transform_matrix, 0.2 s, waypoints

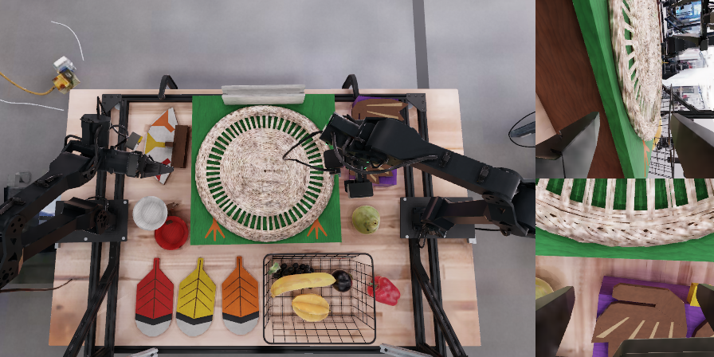R 138 -213 152, 2 2 -100, 100 8 2, 79. L 128 250 129, -11 -95 -28, -20 -25 95, 45. Camera -2 -3 920, 13 -1 -99, 0 -100 1
right matrix: -0.078 0.997 0.015 0.138 0.997 0.078 0.020 -0.213 0.019 0.017 -1.000 0.152; gripper: 0.079
left matrix: 0.974 -0.197 -0.114 0.128 -0.163 -0.254 -0.953 0.250 0.159 0.947 -0.279 0.129; gripper: 0.045

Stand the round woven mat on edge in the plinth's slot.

right matrix: -0.095 0.995 0.014 0.144 0.995 0.095 0.013 -0.210 0.012 0.015 -1.000 0.150; gripper: 0.080
left matrix: 0.981 -0.159 -0.107 0.131 -0.146 -0.258 -0.955 0.251 0.124 0.953 -0.276 0.126; gripper: 0.046
